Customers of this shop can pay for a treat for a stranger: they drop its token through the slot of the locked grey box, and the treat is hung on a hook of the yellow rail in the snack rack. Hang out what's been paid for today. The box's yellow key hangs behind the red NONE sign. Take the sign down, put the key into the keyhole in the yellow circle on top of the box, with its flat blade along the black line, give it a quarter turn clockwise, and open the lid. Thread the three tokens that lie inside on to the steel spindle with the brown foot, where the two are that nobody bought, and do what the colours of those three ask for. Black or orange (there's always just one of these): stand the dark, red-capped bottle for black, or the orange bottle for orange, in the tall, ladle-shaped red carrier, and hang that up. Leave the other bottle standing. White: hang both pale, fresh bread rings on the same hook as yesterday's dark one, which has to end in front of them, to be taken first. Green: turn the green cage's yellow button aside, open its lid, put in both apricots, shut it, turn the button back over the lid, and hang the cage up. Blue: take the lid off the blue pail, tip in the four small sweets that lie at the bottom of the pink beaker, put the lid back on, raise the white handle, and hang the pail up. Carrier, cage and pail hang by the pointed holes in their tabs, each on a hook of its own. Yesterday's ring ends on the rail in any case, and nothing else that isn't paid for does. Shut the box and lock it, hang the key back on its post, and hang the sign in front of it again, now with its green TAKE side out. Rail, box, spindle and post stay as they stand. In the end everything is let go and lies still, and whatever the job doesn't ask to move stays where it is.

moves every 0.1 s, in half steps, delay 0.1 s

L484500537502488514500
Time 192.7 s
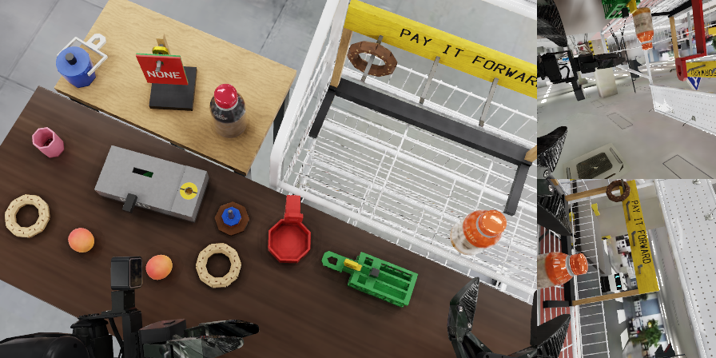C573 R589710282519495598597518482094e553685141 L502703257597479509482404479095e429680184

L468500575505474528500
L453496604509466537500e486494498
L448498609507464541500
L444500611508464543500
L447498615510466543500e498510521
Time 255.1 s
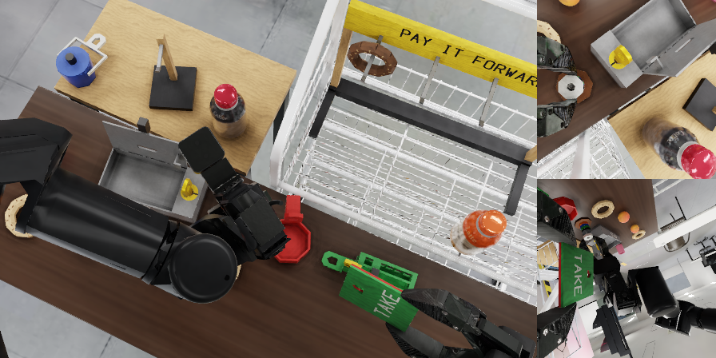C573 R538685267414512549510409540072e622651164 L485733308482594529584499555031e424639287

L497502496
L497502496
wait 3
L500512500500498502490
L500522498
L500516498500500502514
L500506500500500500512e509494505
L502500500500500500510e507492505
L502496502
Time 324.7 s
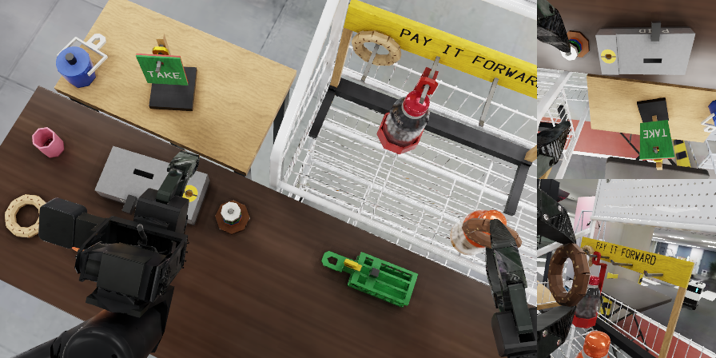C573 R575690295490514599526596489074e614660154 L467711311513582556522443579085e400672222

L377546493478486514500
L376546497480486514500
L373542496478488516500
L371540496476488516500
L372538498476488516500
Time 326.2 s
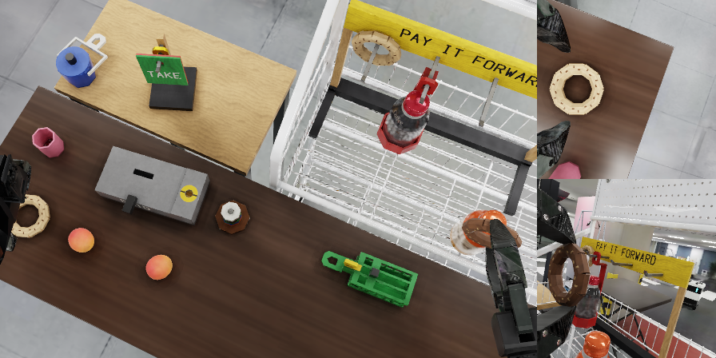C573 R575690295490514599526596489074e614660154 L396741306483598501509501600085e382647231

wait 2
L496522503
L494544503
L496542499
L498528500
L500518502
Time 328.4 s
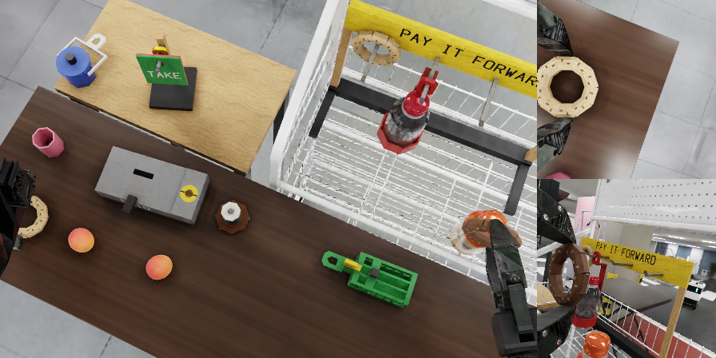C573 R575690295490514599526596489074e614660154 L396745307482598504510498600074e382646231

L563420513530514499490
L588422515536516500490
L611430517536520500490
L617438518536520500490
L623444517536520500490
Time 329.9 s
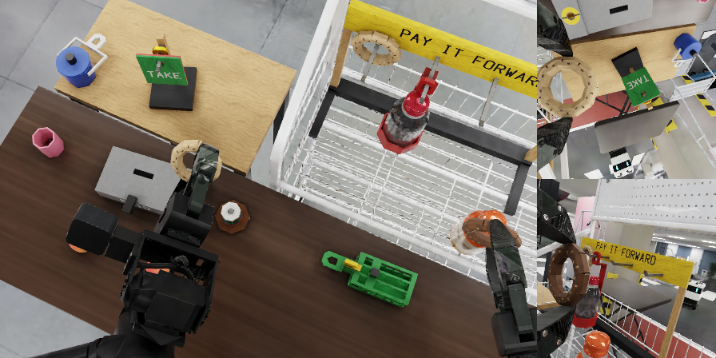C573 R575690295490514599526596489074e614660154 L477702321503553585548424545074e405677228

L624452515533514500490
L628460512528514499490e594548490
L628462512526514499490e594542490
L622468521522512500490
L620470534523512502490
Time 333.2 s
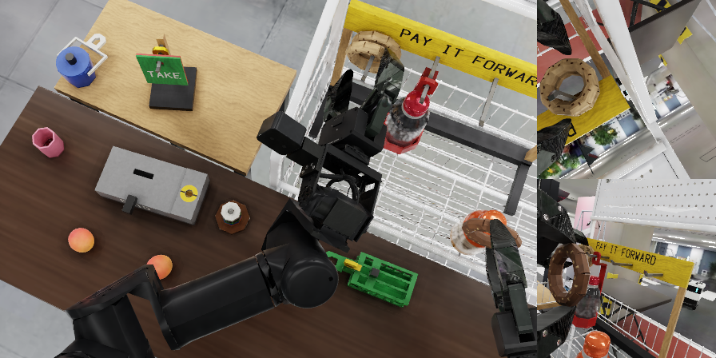C573 R575690295490514599526596489074e614660154 L539692359524515596554416500082e455686251

L502504498
L502504498
L502502498
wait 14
R470506526 L491498473
R440510551498500498490 L482496446
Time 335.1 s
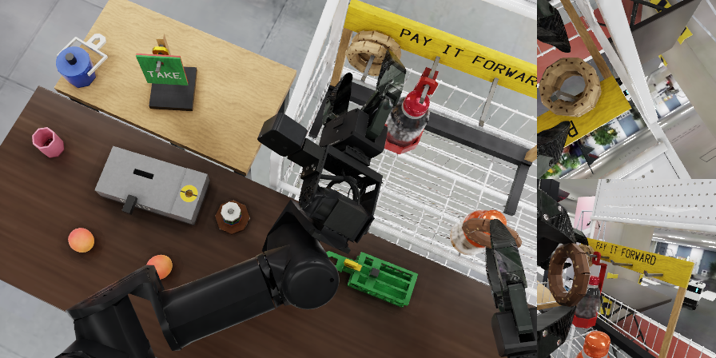C573 R574691297491514599527596489074e611664157 L539692357523515596554416500085e452686250

R414510574 L467488416503506504500
R407506585500502502490 L456476400507508505500
R400500589 L439466409507506505500
R400492589 L436460422505506503500
R402484590 L422464449
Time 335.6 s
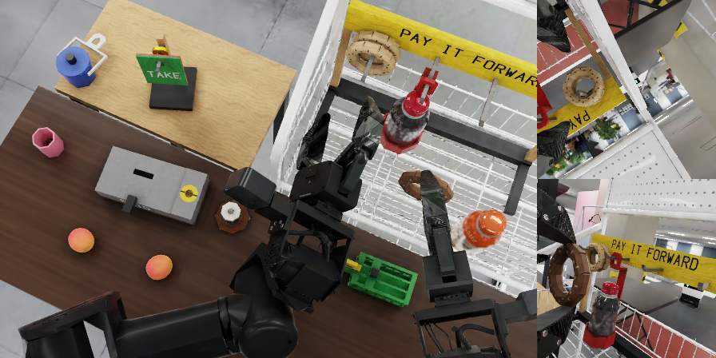C573 R550692317491515598527596487074e594681175 L526685336527511596557418493085e434687242

R402480590e411534593 L419478466e411480469
R416478588502498500490e422520587 L404504484e411474465
R428482588 L389522495496498499500
R461486580502498498490 L391538503494494499500
R480490569 L406538506493494497500
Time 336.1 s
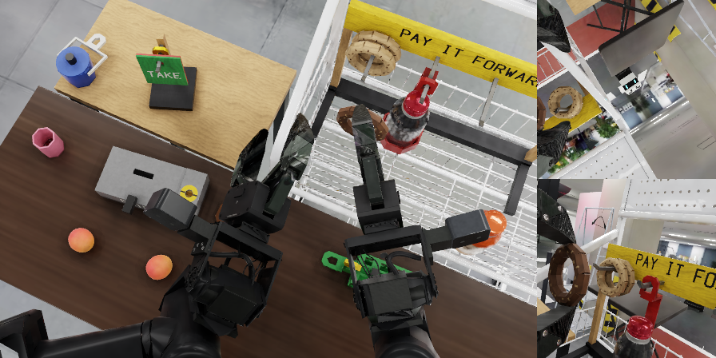C573 R531688338490514598527596489074e578686196 L502686331526512596555417495085e413680236

R499496541 L427530499493496497500
R498494514 L439516490494496499500e461476472
R498498502e514492510 L470506491e480490477
R496498503e514492510 L487504498
R498494502
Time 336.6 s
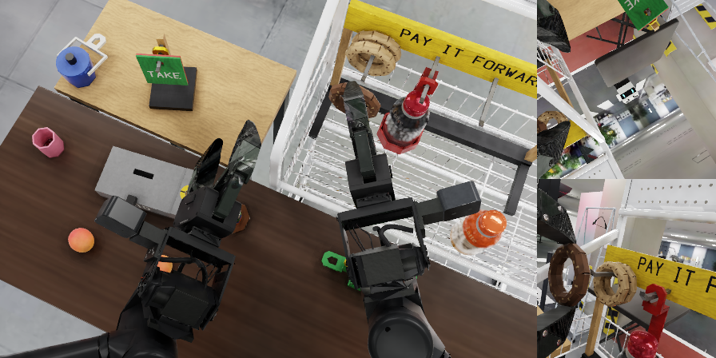C573 R531688343490514598527596489074e576685202 L490691330524515596554416500085e404675232

hold
hold
hold
hold
hold
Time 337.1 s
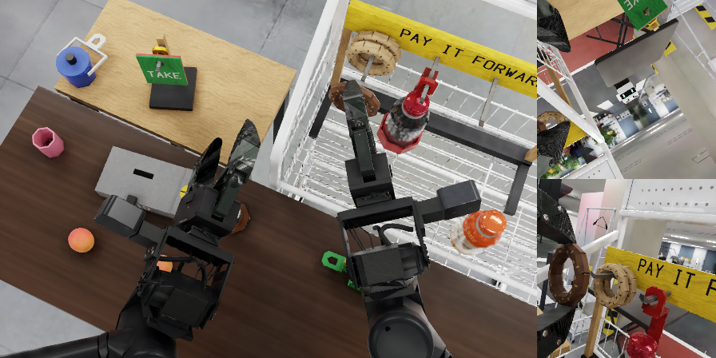C573 R531688343490514598527596489074e577684203 L490690331524515596554416500085e403675232

hold
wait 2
R510502523500498500490
R518502544502496500490
R528502554
R524504555502498500490
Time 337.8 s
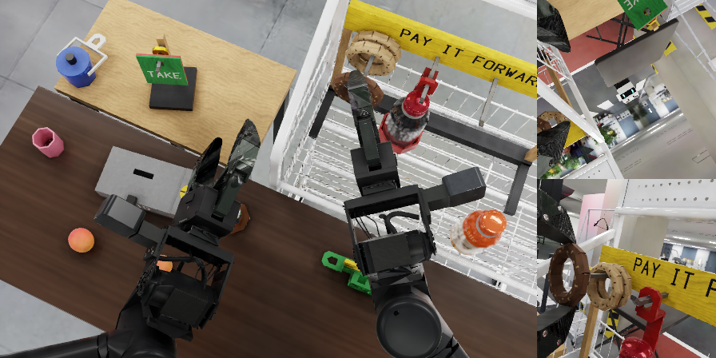C573 R533688348488513598527596490074e577683206 L490690331524515596554416500085e403675232

R518514544
R516522534e505482530
R507522519e508484521
R504514510
R502508502500500498514
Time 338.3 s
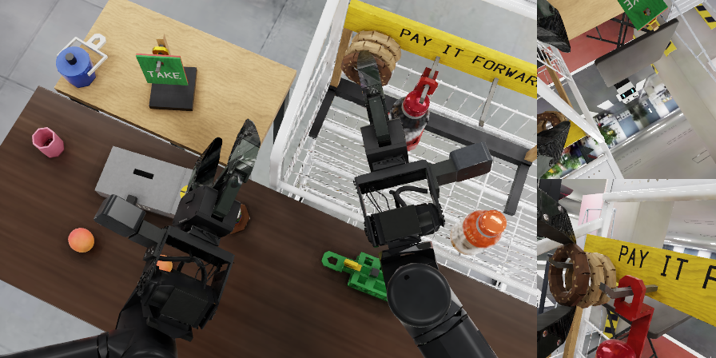C573 R536691356487513598527596491074e578679213 L490690331524515596554416500085e403675232

R502506500500500498512
R500502500500500500510
R502502500500500500505
hold
hold
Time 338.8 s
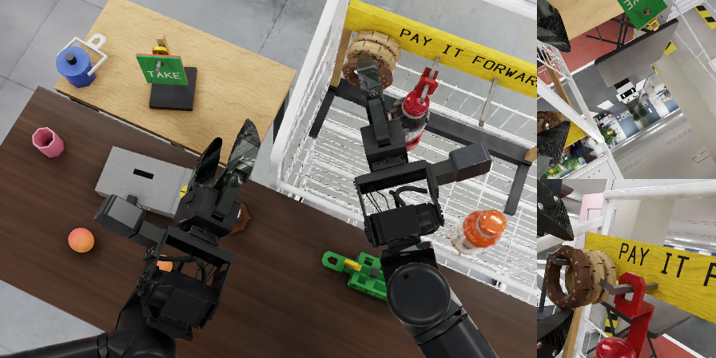C573 R536692356487513598527596491085e578679212 L490690331524515596554416500085e403675232

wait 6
R495498472
R492496444
R486498409507476481500
R485500389513452461500
R508508385516446453486
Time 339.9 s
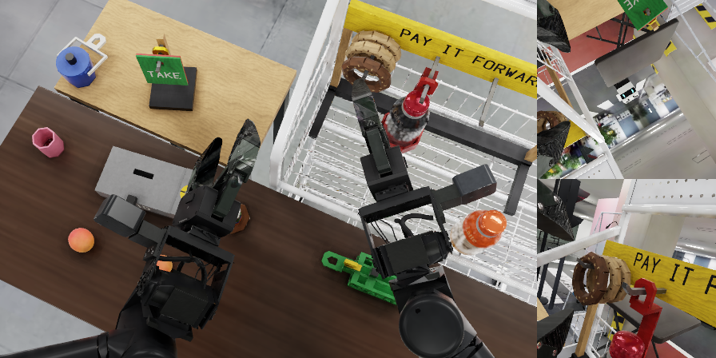C573 R535692340473511596541591501085e590677202 L490690331524515596554416500085e403675232

R509508389516446451486
R512514394513446449474
R513520398513448447480
R516528406513450445473
R514538408513448447481
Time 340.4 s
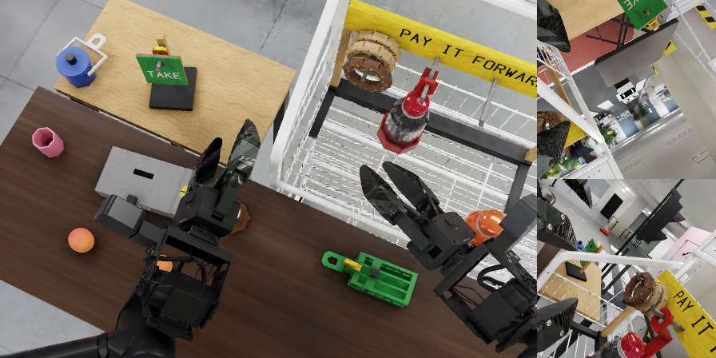C573 R537697315440520577566566535059e614662190 L490690331524515596554416500085e403675232

R518544416513448447474
R523552421511452445482
R519554426511452445480
R516558428511450447487e511476502
R507564438512450451492e502490512
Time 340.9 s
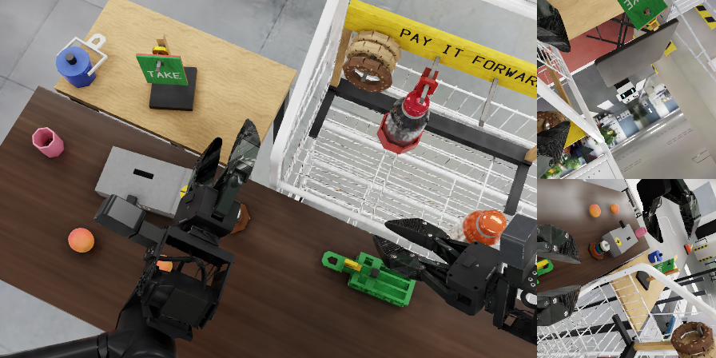C573 R542712293426548548564526572028e623649189 L490690331524515596554416500085e403675232

R499568447512452453500
R478560469509458460500
R463550488506462466500
R474524501505478483500
R492506501501494496500
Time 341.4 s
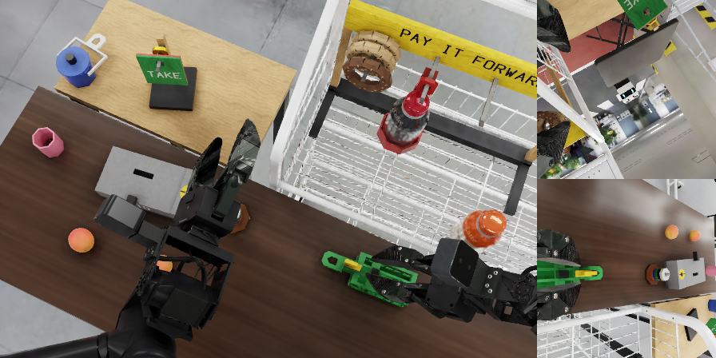C573 R540727284434570527538500593023e621648196 L490690331524515596554416500085e403675232

hold
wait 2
R483514509502500500493
R466530516502500500493
R463528511500498500495
R476518504
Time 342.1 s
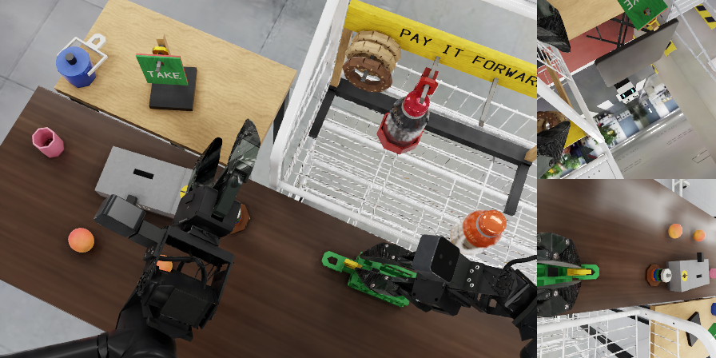C573 R535731286434571526536499593018e619651200 L490690331524515596554416500085e403675232

R490508504500500500482
R496504501500500500482
R498502500500500500488
R498502500500500500495
R498502500500500500495
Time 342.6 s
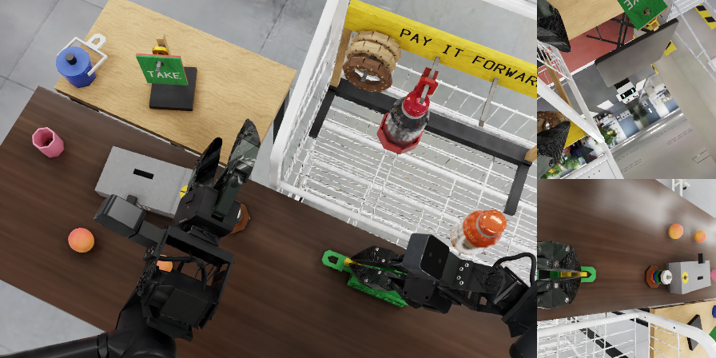C573 R534732286434571526536499593006e618652200 L490690331524515596554416500085e403675232

R498502500500500500495
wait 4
R498502500500524500495
R500502500500548500495
R498502490500554500495
R498502488500554502495
R498502488498554502495
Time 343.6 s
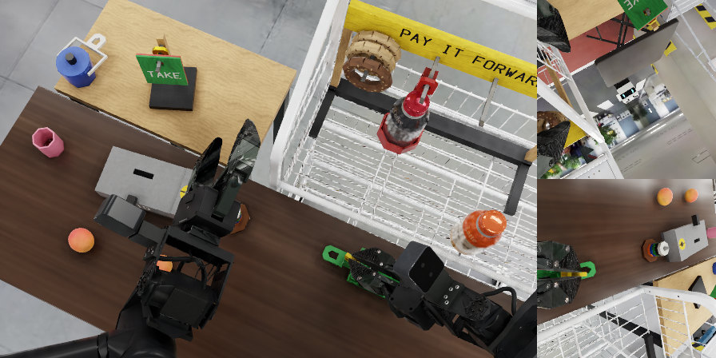C573 R535732288449570550569498573006e617657194 L490690331524515596554416500085e403675232

R498502488498554502495
R494502491498554502495
R490504490498554502495
R490504490498554502495e442570472
R490504490497554505495e432572471
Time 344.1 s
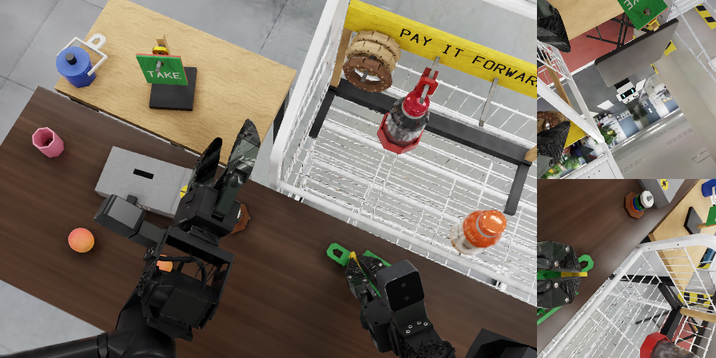C573 R536732288481570569596497529006e608669187 L490690331524515596554416500085e403675232

R490504492497554505495
R490504492499554504495
R491504494499554504495
R493504493499556504495
R493504495499556504495
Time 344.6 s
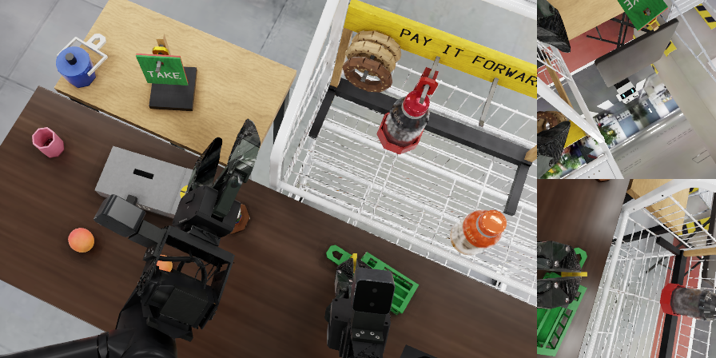C573 R536732287512570571599499484006e590683183 L490690331524515596554416500085e403675232

R493504495499556504495
R493504497498532502495e423524489
R494504499498508502495e465510488
R504502499
hold
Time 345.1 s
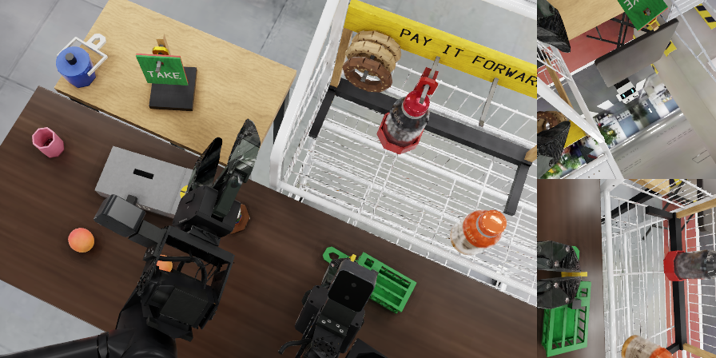C573 R535732287531570564590500456006e572690182 L490690331524515596554416500085e403675232

hold
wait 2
R500502498500500500514
R500502498500500500514
R500502500500500500512
R500498502502500500506
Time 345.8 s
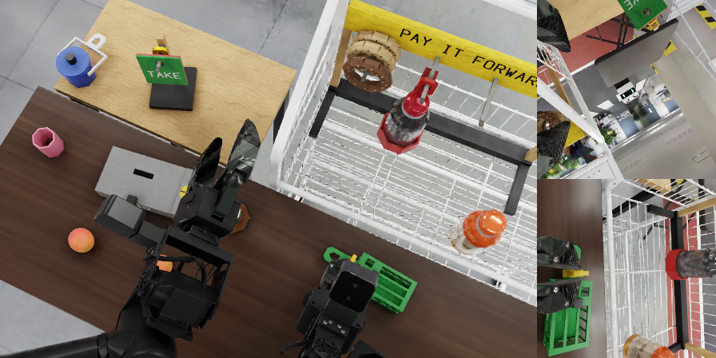C573 R535733286531571563590500456015e572690182 L490690331524515596554416500085e403675232

hold
hold
hold
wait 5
R497484494
R494468489
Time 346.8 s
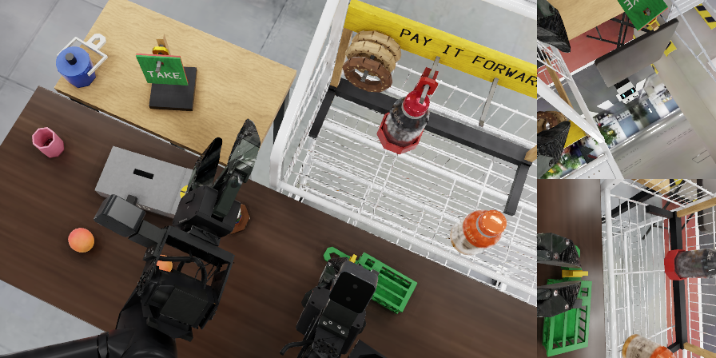C573 R535731286532570564590500455019e573690181 L490690331524515596554416500085e403675232

R491460485
R491460485e480506487
R493464485514478502500e530494452
R493470485531456503500
R509482468538456499500
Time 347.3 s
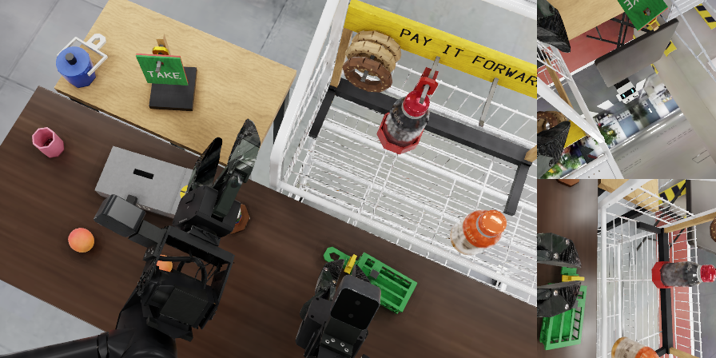C573 R532722284523565573594505466019e575689176 L490690331524515596554416500085e403675232

R507486458539462503500
R508512454537478502508
R517532460538496497508
R516556465530524489508
R521566470523546482505
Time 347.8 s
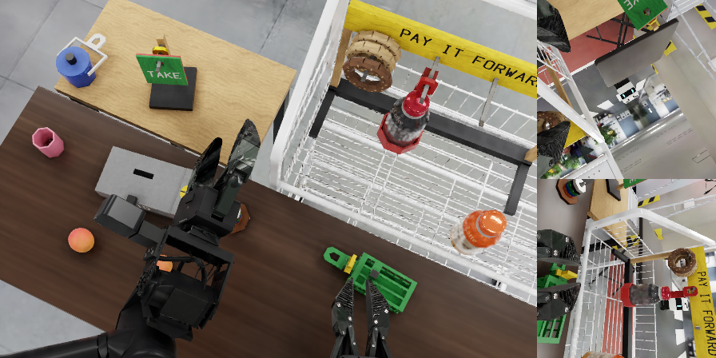C573 R538722276514528595598508483026e587682158 L490690331524515596554416500085e403675232

R508552488513554481500
R515544503505558481500e349544533
R508518509502536489500e405524523
R504516499497512496500
R508508499
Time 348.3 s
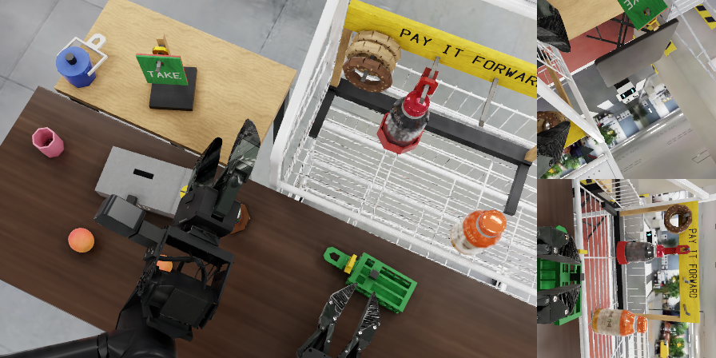C573 R540729276548517586587500451028e564691161 L490690331524515596554416500085e403675232

R504502499
hold
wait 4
R509510519500502502495
R521518537500502502495
R521516537
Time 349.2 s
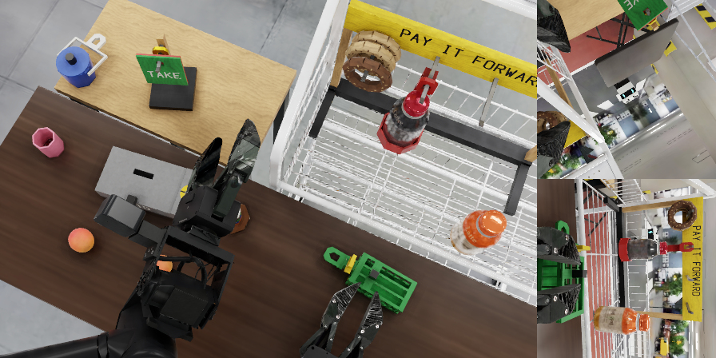C573 R541730278549518585587500450026e563691161 L490690331524515596554416500085e403675232

R515510526
R507508517
R506504513
R501502508500500500484
R499500504500500502484
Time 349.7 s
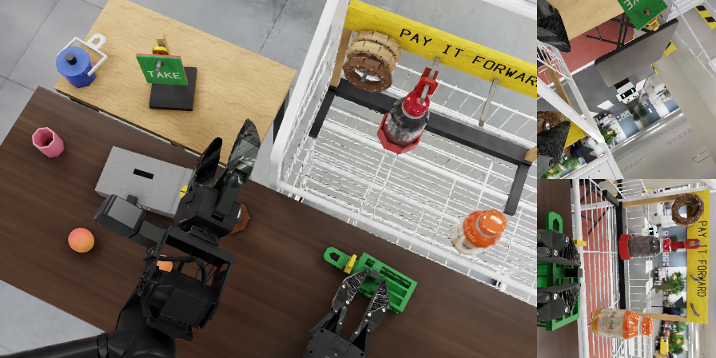C573 R545733283549517585587500450020e563692165 L490690331524515596554416500085e403675232

R498500502500500502488
Re506500509
Re506500509
hold
R500500500500500500504
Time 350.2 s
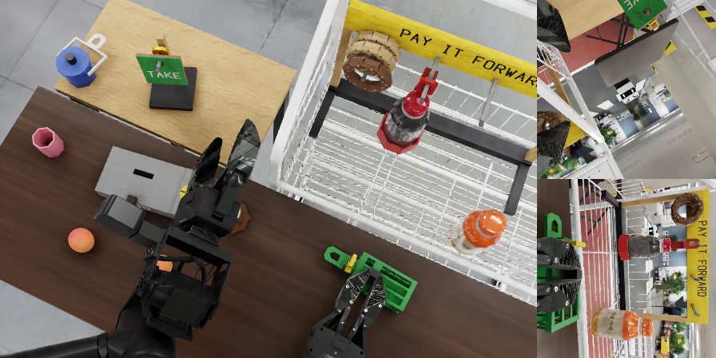C573 R544733283549517585587500450012e564692166 L490690331524515596554416500085e403675232

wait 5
R502492498508500511500
R504484497514500524500
R505482495515500530500
R505480495517500529500
R510474490523500541500
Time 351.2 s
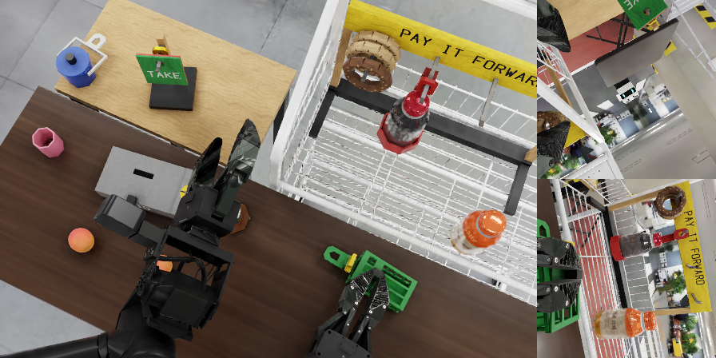C573 R545728283546517587584523451012e565691164 L490690331524515596554416500085e403675232

R518470487529500552500
R524468484534500557500
R526470483534500557500
R527476479532500555500
R526478477532500555500
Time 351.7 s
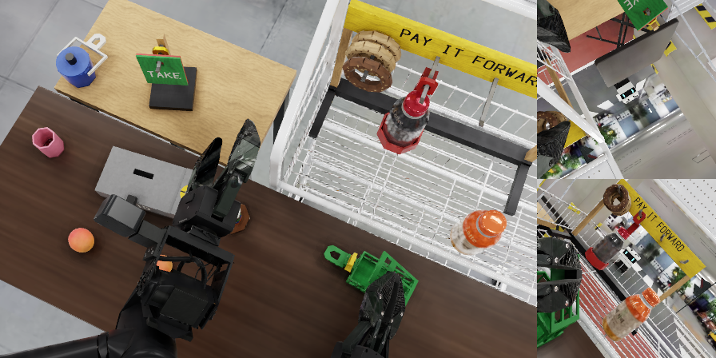C573 R551721280538511592559573466012e567690159 L490690331524515596554416500085e403675232

R528482477532500557500
R528486477532500557500
R529490479532500557500
R529494479532498557500
R530500476532498557500
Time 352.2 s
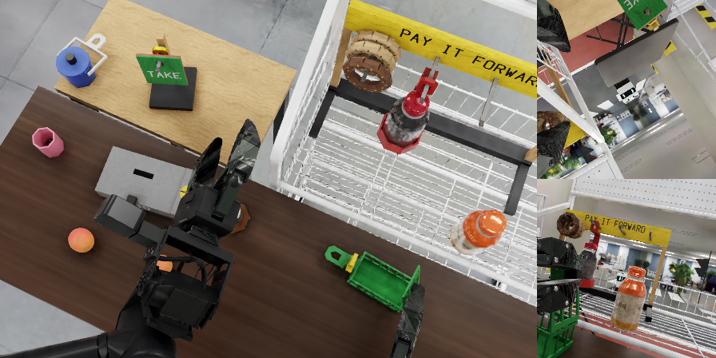C573 R560718275534502594512599494012e573687154 L490690331524515596554416500085e403675232

R534504476533500559500
R529506481526502546500
R524506486520502533500
R518508489517500527500
R520508488517500527500
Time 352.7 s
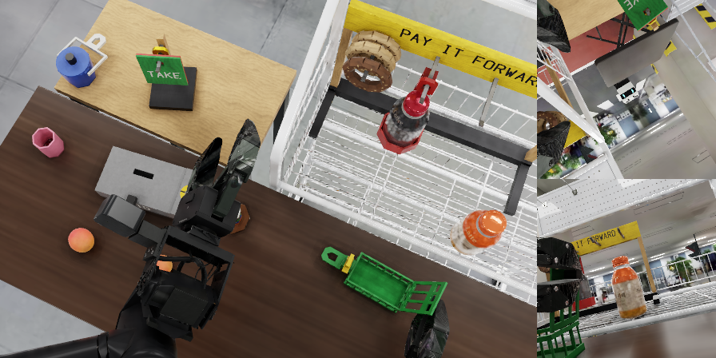C573 R566720271535494594472595516012e576683145 L490690331524515596554416500085e403675232

R513504494509500515514
R506500497503500504514
R500498500500500500511
R500500498500500500505
hold
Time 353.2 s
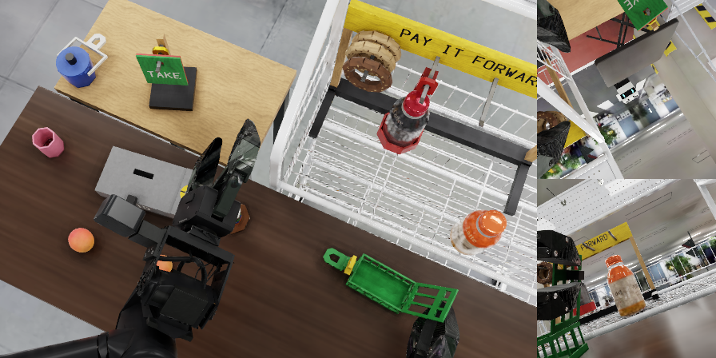C573 R567721270535493593466592519024e577682144 L490690331524515596554416500085e402674232

hold
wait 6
R495498481 L480520469494502513500
R489496461 L461540440488504526500
R485500450 L448560414482506536494
R483500448 L444566402479508540495
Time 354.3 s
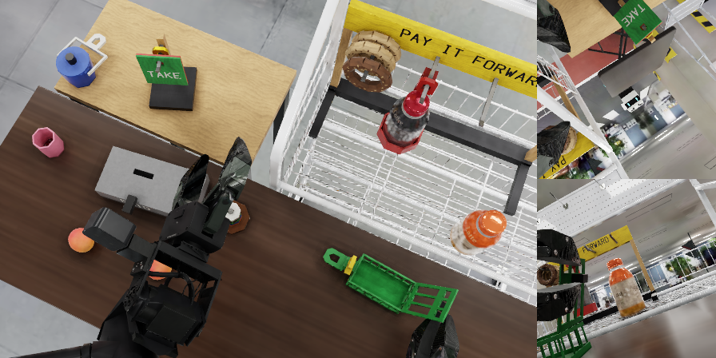C573 R566720265535492593467592520024e577681141 L484695323523523595564424503085e397669231

R488502468 L443568396477508545490
R494502489 L443566396477508545492e455440475
L446568398477512545488e462442478
L440572401477512545491
L441574407478514547490
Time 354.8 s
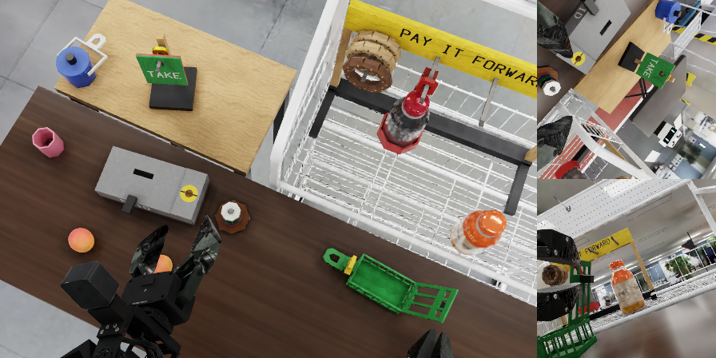C573 R564720260535493593466592520024e577679137 L470713298515549586589456509073e385654228

L444580410478518547493
L448576426479520540500
L452574437480520538500
L466562465485516529500
L478550488490514522500
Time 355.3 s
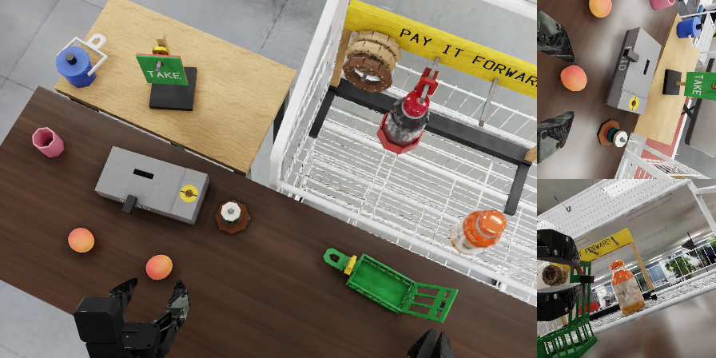C573 R564720260535493593466592520024e577679137 L456733278505569572600495497064e381644232

L490524504496508511500
L497506505
Le498500490
Le498500490
hold
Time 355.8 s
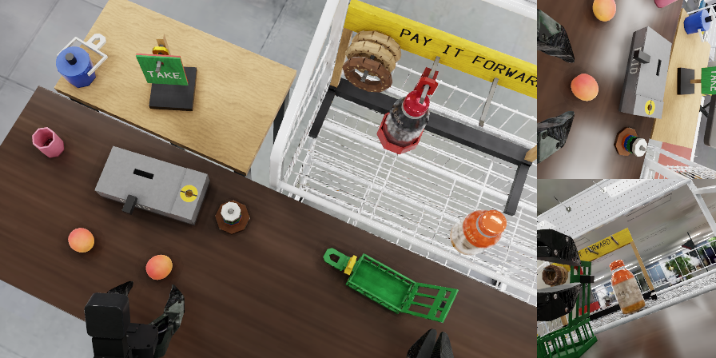C573 R564720260535493593466592520024e577679137 L454737278505571571600500493064e381644233

hold
hold
hold
hold
hold
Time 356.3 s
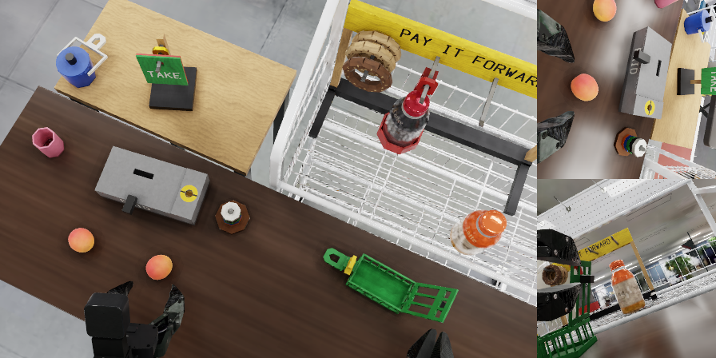C573 R564720260535493593466592520024e577679137 L455736278505571571600500493064e381644232

hold
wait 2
L503516518
L504534536
L501532542
L502524536
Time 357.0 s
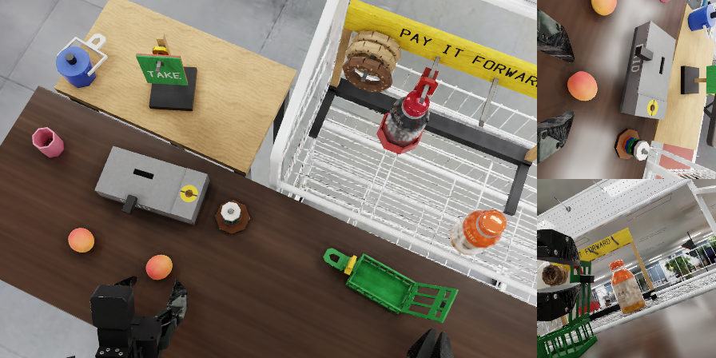C573 R564720260535493593466592520024e577679137 L455742283505571570600500493064e382646231

L502516524
L499510518
L500504510500500500461
L499502504500500500461
L498500502502500500469
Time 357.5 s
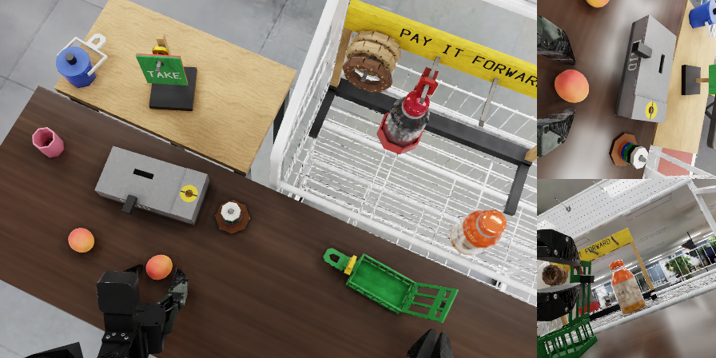C573 R564720260535493593466592520024e577679137 L456744286505571570600500493039e383649231

L498500502502500500486
L498502500500498500494
L498502498498498500495
L500500500500500500495
L500498502500500500505
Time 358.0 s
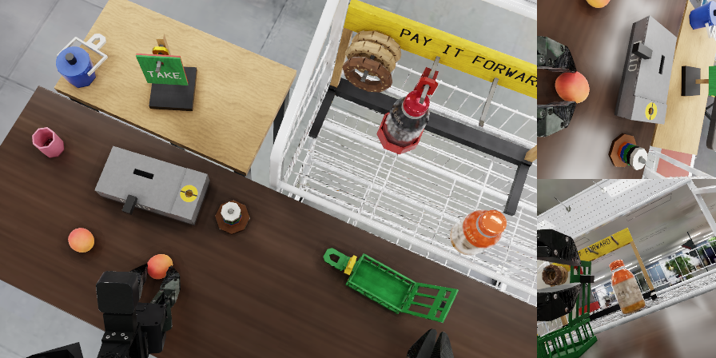C573 R564720260535493593466592520024e577679137 L455744286505571571600500494030e383649231

hold
hold
hold
hold
L500484502
L500468500
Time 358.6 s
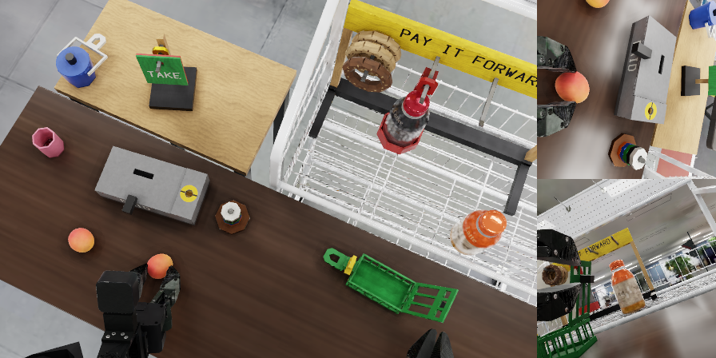C573 R564720260535493593466592520024e577679137 L455743286504571570600500494031e383648232

L523466494504512497500
L544472486505524495500
L583476477509542494500
L613476470511556494500
L624470476511558496500
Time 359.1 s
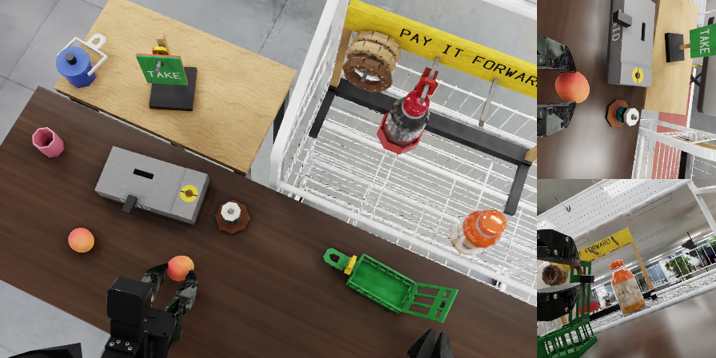C573 R564720260535493593466592520024e577679137 L469736283524566571596497471031e382645235

L623464484512558498500
L625456494512558498500
L624452501510558500500e512512522
L625446508509560503500
L626442512509558503500
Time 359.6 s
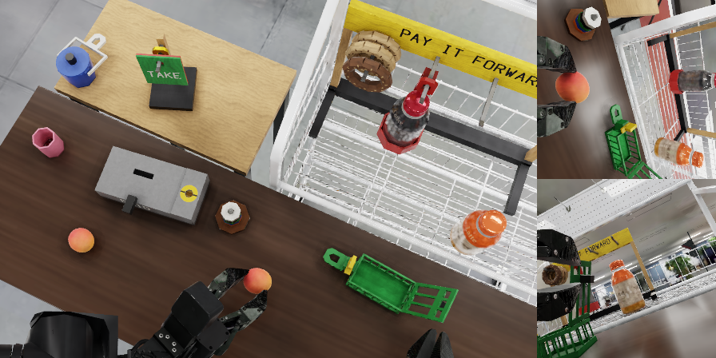C573 R564720260535493593466592520024e577679137 L504727278561563548561501421031e387650243

L630448514509558503500
L636456511505560503500
L638470508503562506500
L638480508503562508500e633574586
L624500501499556508500e633546586
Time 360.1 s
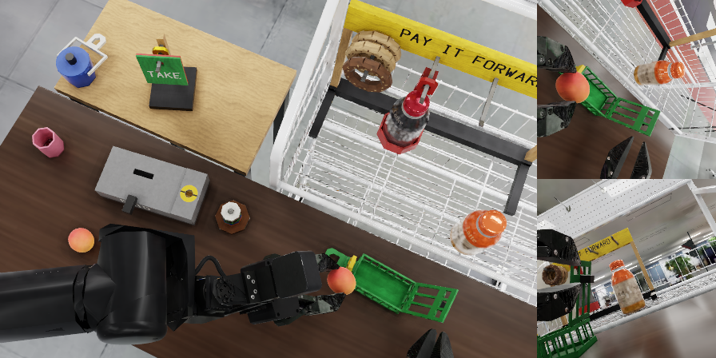C573 R564720260535493593466592520024e577679137 L533721277574566513514505401031e403663255

L613512496495552507500
L575534497495542507500
L549540502497534505500
L518532499497518507500
L506510501
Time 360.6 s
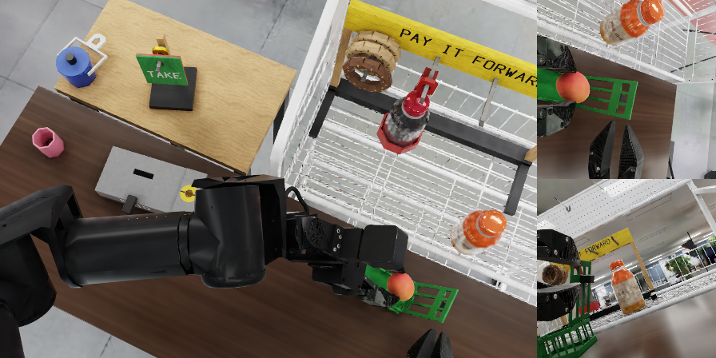C573 R564720260535493593466592520024e577679137 L553728276568571482474500403031e427668271

L502500500
hold
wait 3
L500516498
L498532498
L493540497
